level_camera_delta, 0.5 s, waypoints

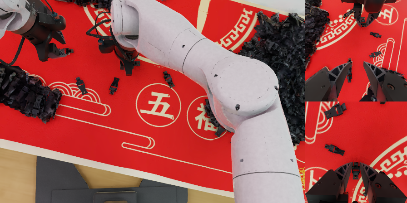R 21 813 353, -5 100 -1, -10 0 99, 21. L -166 755 363, 38 92 4, 12 0 -99, 46. Camera 846, 12 96 27, 99 -13 0

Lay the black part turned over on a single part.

R498404469489505572489 L551448455502496444502
